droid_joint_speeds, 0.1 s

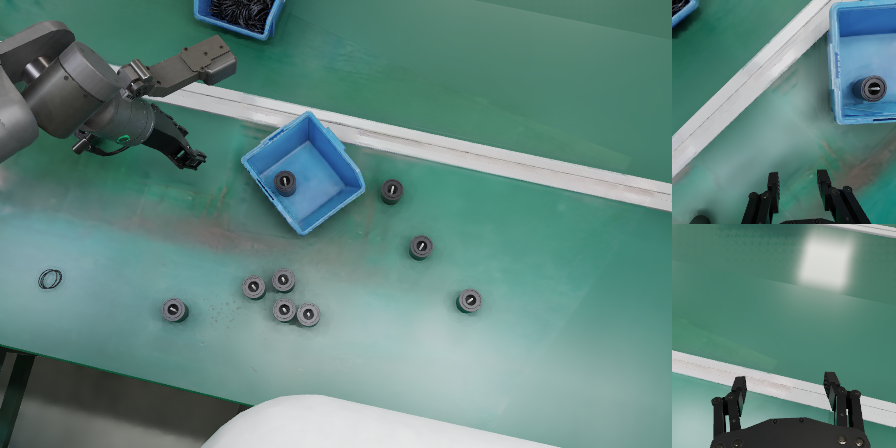R joints -7 18 22 -115 -10 54 48, 460 -339 206, 77 19 -60, 26 -96 3, 72. L joints -71 72 96 -102 -70 51 -10, 398 302 99, 21 -19 -96, -64 -76 0, 36. Camera 126 45 903, 25 5 -97, 21 -98 0

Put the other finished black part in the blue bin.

[0.00, 0.00, 0.00, 0.00, 0.00, 0.00, 0.00, 0.00, -0.05, 0.11, 0.12, 0.31, 0.43, -0.25, -0.56, 0.51]
